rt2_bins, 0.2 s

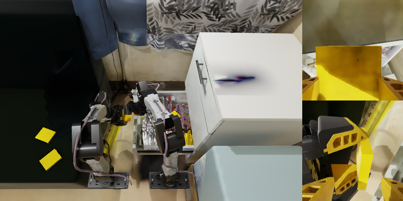R 337 57 455, 1 58 -82, 23 -80 -56, 52. L 341 93 402, 23 -55 -81, 97 8 22, 60. Camera -117 -44 1299, 54 -2 -84, 0 -100 2

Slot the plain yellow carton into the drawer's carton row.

0 130 133 123 129 128 128 115 128 128 128 128 128 128 126
